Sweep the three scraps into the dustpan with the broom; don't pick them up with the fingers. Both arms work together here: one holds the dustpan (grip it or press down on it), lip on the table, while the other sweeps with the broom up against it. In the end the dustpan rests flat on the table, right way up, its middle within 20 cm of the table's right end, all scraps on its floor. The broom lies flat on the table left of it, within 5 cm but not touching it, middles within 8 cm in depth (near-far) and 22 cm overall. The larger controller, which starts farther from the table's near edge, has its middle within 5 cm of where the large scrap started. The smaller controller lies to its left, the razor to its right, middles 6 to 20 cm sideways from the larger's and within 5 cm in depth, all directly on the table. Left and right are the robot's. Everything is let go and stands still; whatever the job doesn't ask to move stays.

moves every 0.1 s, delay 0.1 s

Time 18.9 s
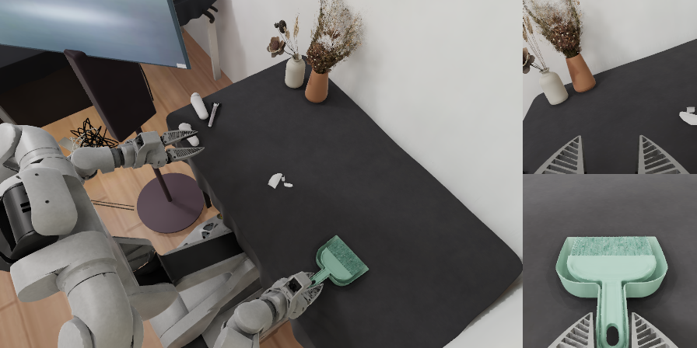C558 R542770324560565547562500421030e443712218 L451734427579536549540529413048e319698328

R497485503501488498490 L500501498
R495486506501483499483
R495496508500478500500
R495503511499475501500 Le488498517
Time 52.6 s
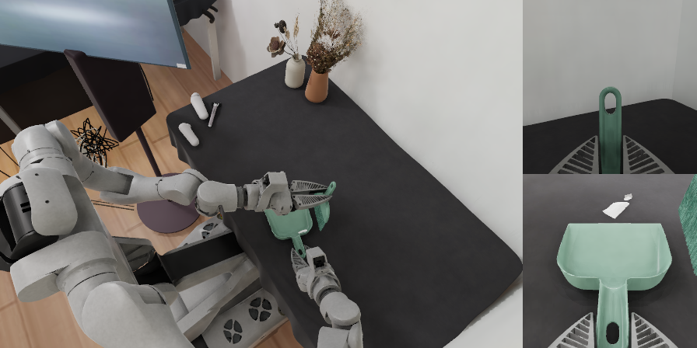C558 R530771348481566573597500526030e500666234 L549730376596524517517500401018e395733397

hold
hold
L490502514500504501490
L480503527501509503490
L467506543502514504490
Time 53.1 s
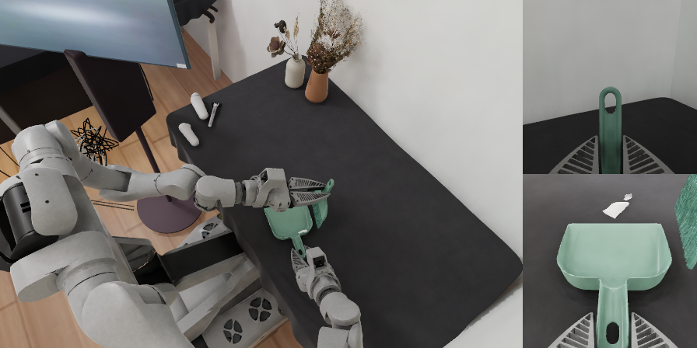C558 R530771348481566573597500526030e500666234 L547730379596525513513499401018e391731401

L459509551502517505490
L456512555503518504490e436460551
R500500501 L457512552503519503490e442455541
R513497512496493499490e521492525 L461517542502521501490
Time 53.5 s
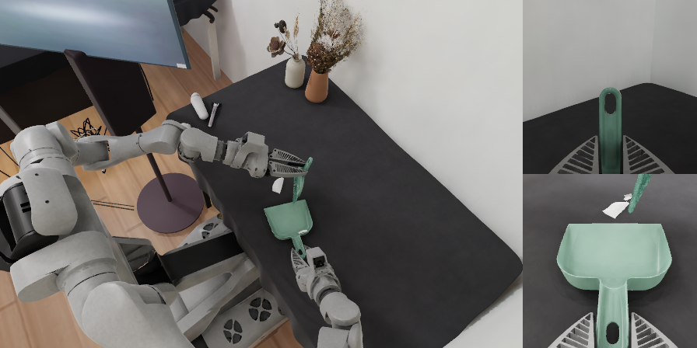C558 R530771348481566573597500526030e501665236 L532731399595529490489501401018e370719421

R525494522493487498490e535491546 L465517537501522498490
R537491536491480496490 L468516533499523495490
R541495539488477496490 L471514532498523493490
R537498539488478495490 L474512530497522492490
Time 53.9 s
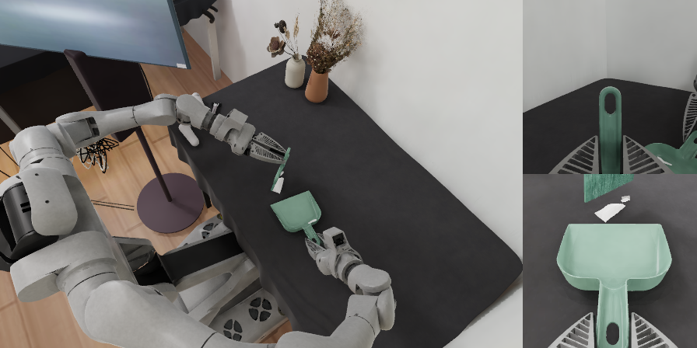C558 R543766358470573562590500544030e511664254 L518736411588524459457501409018e360706430

R530502535489481495490e505549601 L477509530496520492490e543502509
R512509524492489497490 L485510524497515493490
R498518511494495498490e496518532 L493512518498510495490
R493514505496498499490 L499510509499505497490
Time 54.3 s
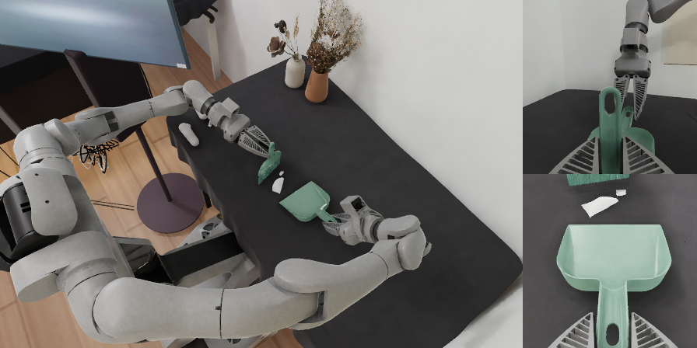C558 R553765370464581547580500561030e516674283 L509743420576514436436500423018e373706433

R495507502 L503507504e515494505
R497503501 L501505499e506493505
R498503499 L500500504
R499503498 L500501502
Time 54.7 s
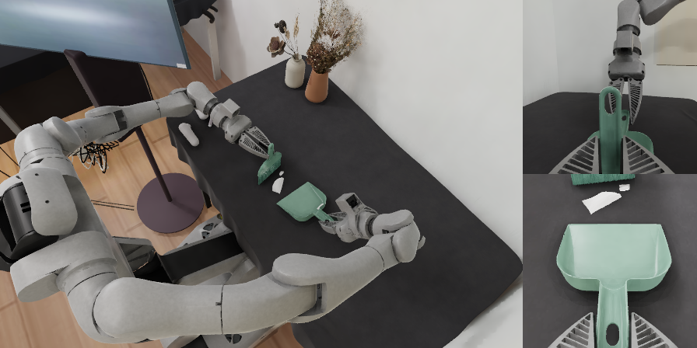C558 R552767371464582545579501561030e516675285 L509745422574512434434501425018e379705434

R499503498
R499503498
R499503497
R499502498
R499501498
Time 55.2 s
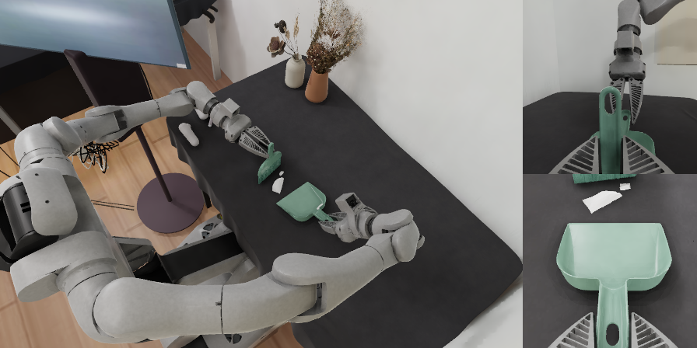C558 R552767371464582544579501561030e516675286 L509745422574512434434501425018e379705434

R500501499
hold
hold
hold
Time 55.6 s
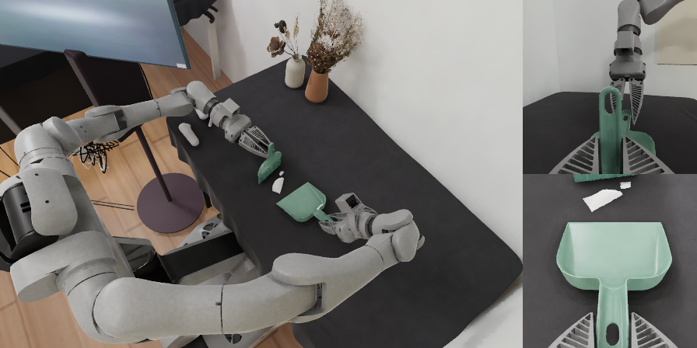C558 R552768371464582544579501561030e516675286 L509745422574512434434502425018e379705434

hold
L500500501
L501500501500500501490
hold
L500501500e502495503
Le502496503
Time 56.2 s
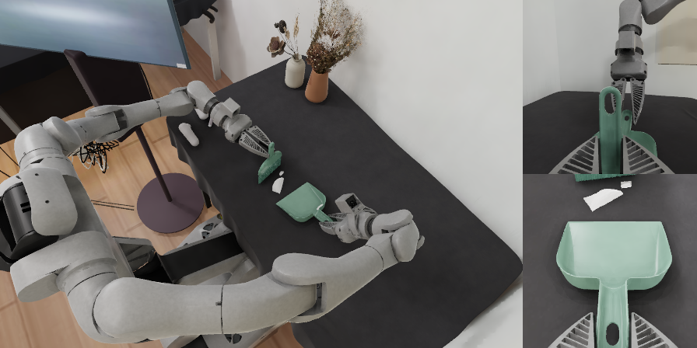C558 R552768371464582544579502561030e516675286 L509745422574512434434501425018e380704435

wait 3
L499501500
L499502500
hold
hold
L500501500
hold
R498501503499499499490
R496502505
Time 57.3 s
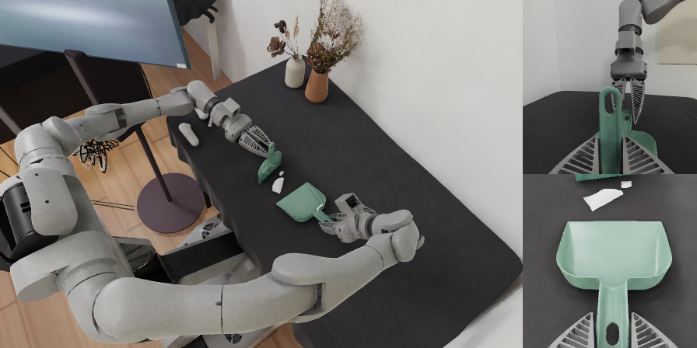C558 R551768371464582544579502562030e516675286 L509745422574513434434501425018e380704435

R493502511498497498490
R492502515497495497490 L500500499
R491502520497493497490
R491501522497493497490
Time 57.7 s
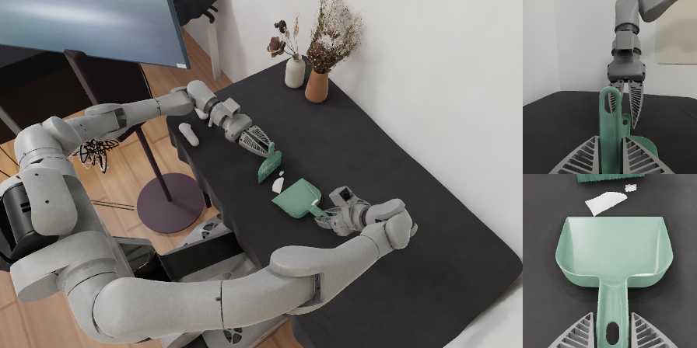C558 R549768377464585539575501566030e515676292 L509745422574513434434501425018e380704435

R489502523497493497490
R488502521497493498490 L500501500
R488502517498496498490
R486505514e504486500
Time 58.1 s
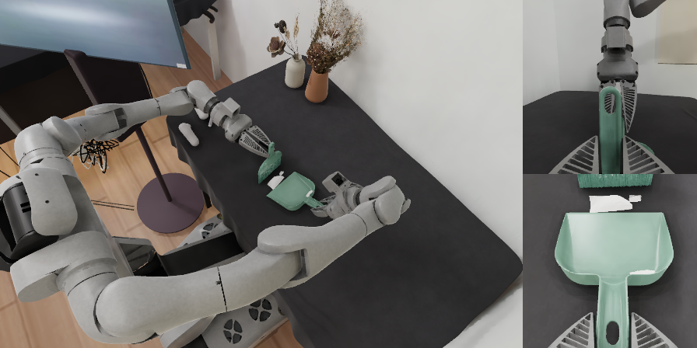C558 R545768384464587534570501571030e512679302 L509745422574513434434501425018e380703435

R489500509498499499490
R492497509498500498490
R490498511e505482498
R490498509499500498490 L500500499
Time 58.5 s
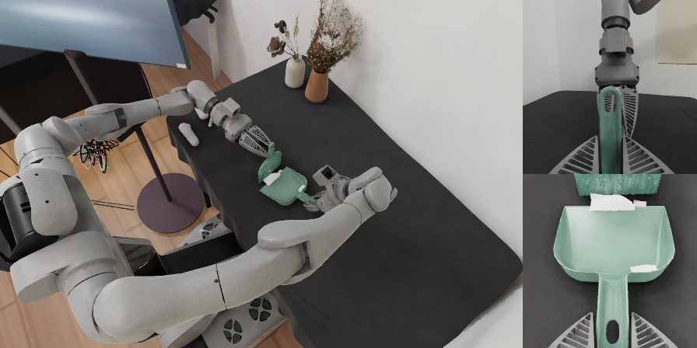C558 R540770389465588531570502572030e513673302 L509745422574513434434501425018e380703435

R491498510499500498490
R490498510
R490499510498500498490
R489499511 L500500500
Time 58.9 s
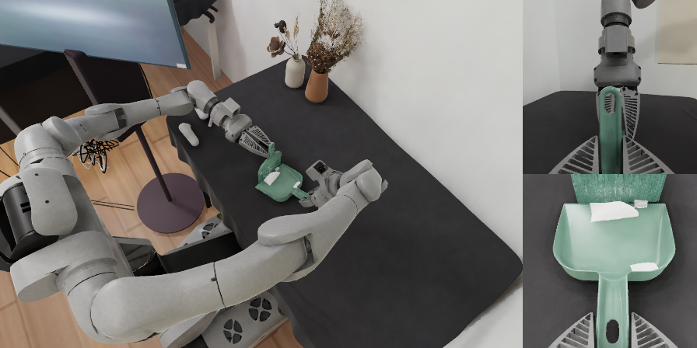C558 R536770392467589530570501572030e514669302 L509745422574513434434501425018e380703435

R490498509
R493499507500499499490 L500499500
R495499504
R497499502 L500499500
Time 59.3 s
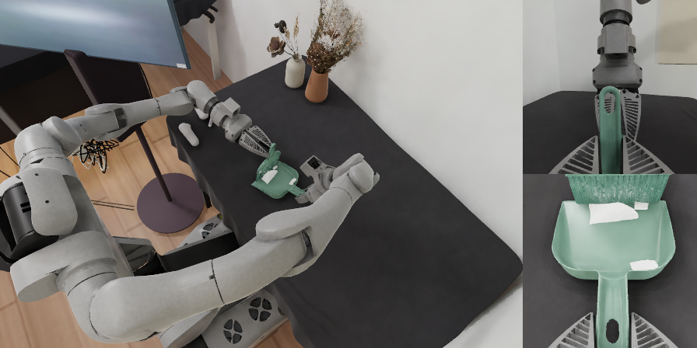C558 R533770395469590529570501572030e513667304 L509745422574513434434501425018e380703435

L500498500
hold
L500499500
hold
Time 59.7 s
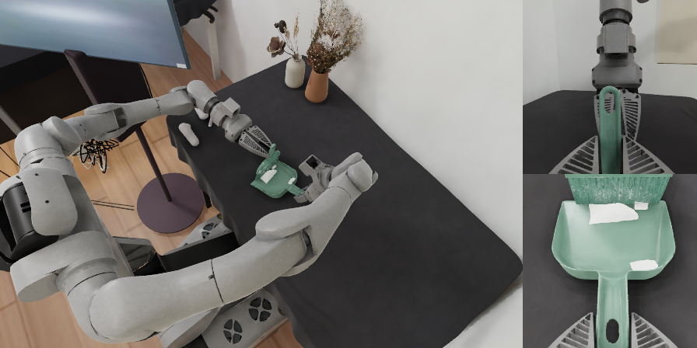C558 R533770396469590529569501572030e513666304 L509745422574513434433501425018e379703435

L500500501
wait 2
L501499500
hold
L503499497
L505499494
L508499489499500501490
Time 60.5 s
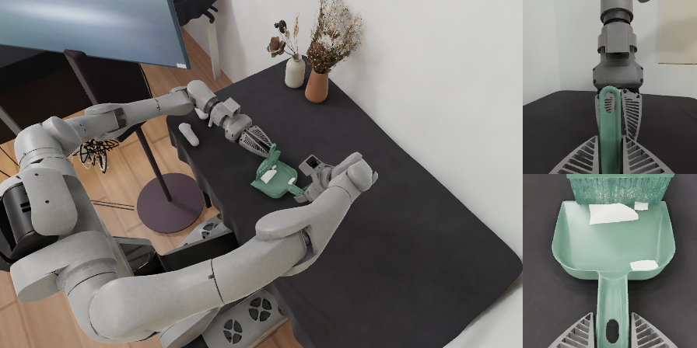C558 R533769396469590529569501572030e513666304 L510745422574513434434501425018e380703435

L509500485
R502499498 L509497485e499495503
R503499495500501501490 L507494487500499500490e495492504
R508498487501503502490 L503478499502493501490
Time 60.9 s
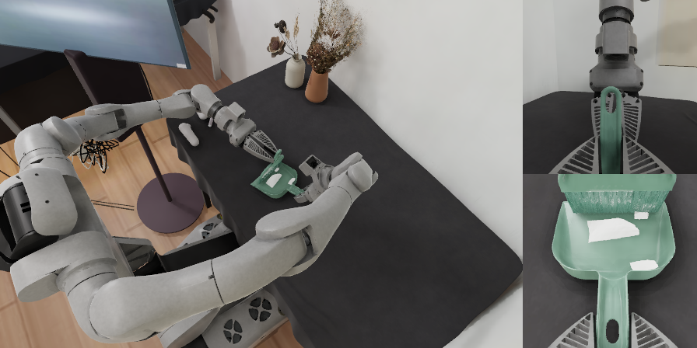C558 R533769395468590529569501572030e514666303 L513744417575513435434499425018e378703436

R512498481502504503490 L499466505502488503490
R514497472505507504490 L493472504502489504490
R512497467506509505490 L491483501502492504490
R507496460509513507490 L493493499501497503490
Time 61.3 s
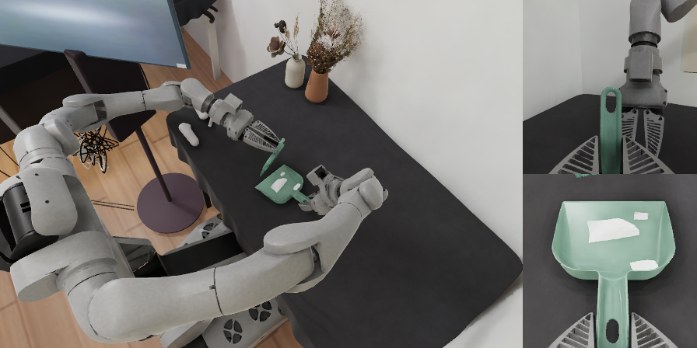C558 R537769386467588535574502567030e516665293 L514732419583516447446500416018e366695438

R503495459512515509490 L496500497
R500495454514517509490
R499495454515519509490 L500498498
R497494454517519508490e473515418 L500498499
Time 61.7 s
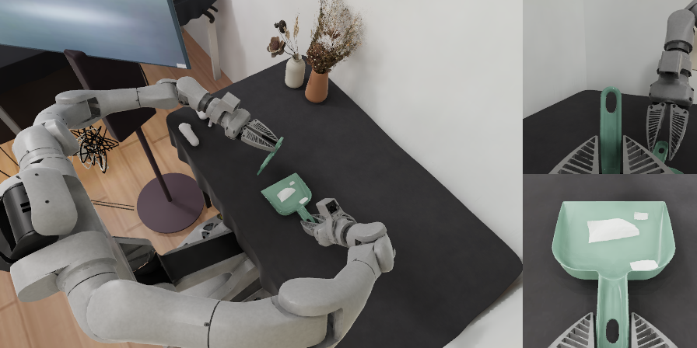C558 R537769367467575558588502548030e514664263 L513732419584519448447500415018e363693438

R498493454517519507490e464521423 L500498499
R498498462513515505490
R498501472509510503490
R499501486504504501490
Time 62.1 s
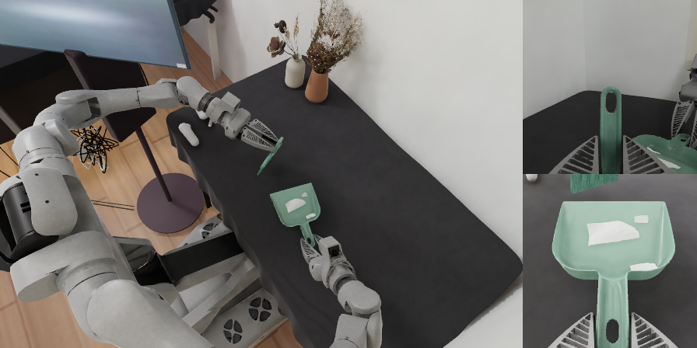C558 R537766355476561576595501530030e505669242 L513731419583518448447500415018e363693438

R499502494
hold
hold
R499501499
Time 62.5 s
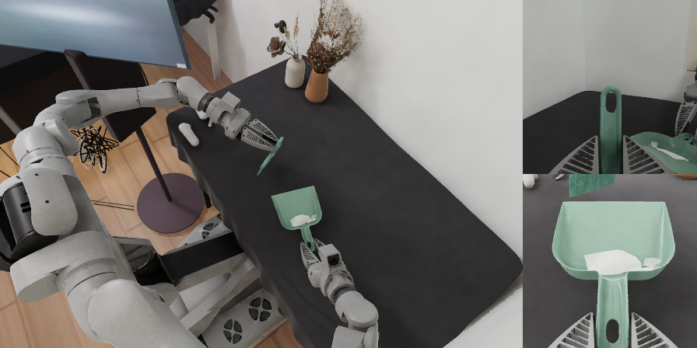C558 R536766352477559578596501528030e503670239 L513731419583518448447500415018e363693438

R499502499
hold
hold
hold
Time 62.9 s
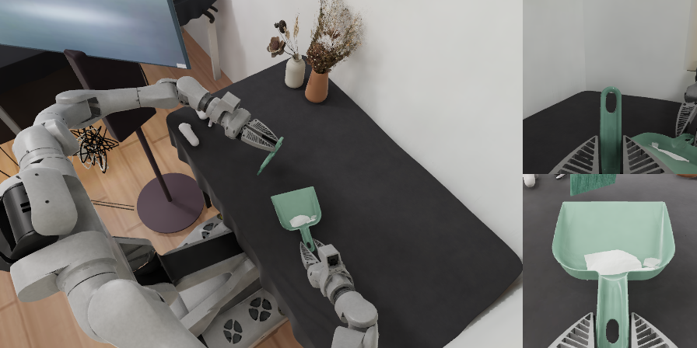C558 R536767352477559577596501528030e503671238 L513731419583518448447500415018e363693438

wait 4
Re493512494
Re487525489
R494510491498502503490e483532486
R491515487497501503490e483532488
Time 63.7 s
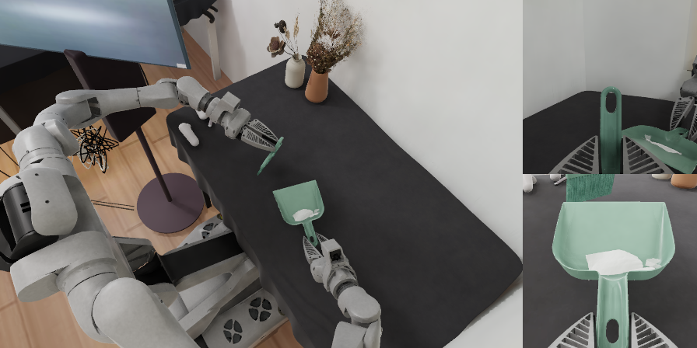C558 R539762356478557579596497529030e501675237 L513731419583518448447500415018e363693438

R488524480495500504490e482532488
R488529475493500503490e481533489
R490526475494501503490e478537489
R492519480495501502490e475545491
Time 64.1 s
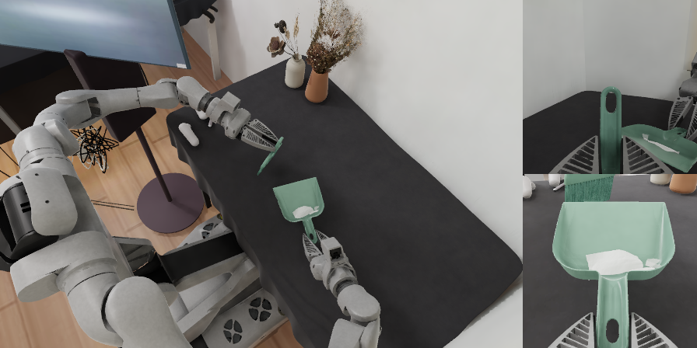C558 R538762357477556580596498529030e498683236 L513731419583518448447500415018e363693438

R493518479495501502490e475544491
R493518478495501502490e476540491
R494518477495501502490e477536491
R495518475494502502490e478531491
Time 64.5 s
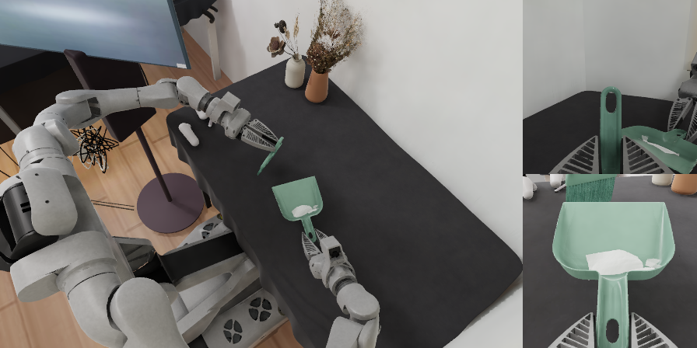C558 R537762359477555580596498529030e497687236 L513731419583518448447500415018e363693438

R496518474494502502490e479527490
R497518473494502502490e481522490
R497518473494502501490e483518490
R497518473494502501490
